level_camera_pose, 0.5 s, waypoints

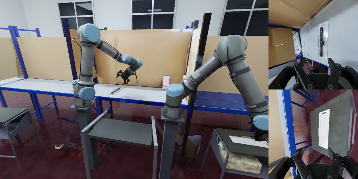R 823 586 736, 18 69 70, -17 72 -67, 88. L -158 401 1277, -67 70 26, 65 72 -25, 87. Camera 731, 0 36 93, 100 0 0
R706646434518569570483572433088 L461600569433570526565572475087

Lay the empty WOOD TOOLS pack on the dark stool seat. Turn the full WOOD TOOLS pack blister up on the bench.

done
